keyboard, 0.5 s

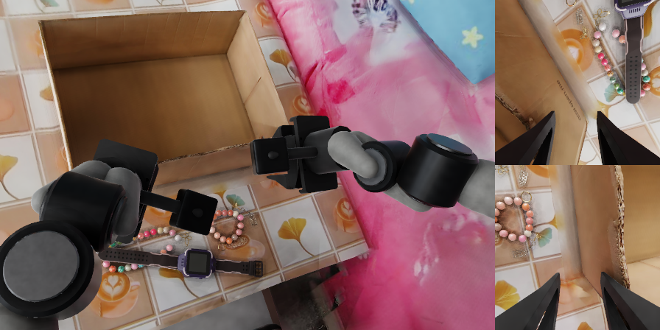R 222 538 242, -35 92 18, -22 -27 94, 40. L 17 536 164, 17 96 22, -19 25 -95, 40. Camera 629, 30 88 38, 95 -32 0

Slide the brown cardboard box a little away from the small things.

R> a1 f1 w4 x1 L> a1 w2
